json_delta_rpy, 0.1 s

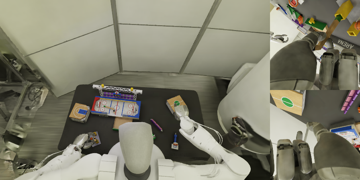R 466 -282 217, 50 -5 -86, -86 8 -50, 21, tips -48 -75 196, -44 -102 195, -28 -73 99, -8 -77 94, 10 -84 84. L 237 315 103, 28 -59 -76, 90 43 0, 8, tips -44 85 189, -44 100 187, -28 77 99, -7 79 94, 11 85 83. Camera -85 15 1320, 54 2 -84, 7 -100 2

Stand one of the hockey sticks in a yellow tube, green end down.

{"right": {"grip": 0.24}, "left": {"position": {"x": 0.0, "y": 0.8, "z": -2.6}, "grip": 0.00}}
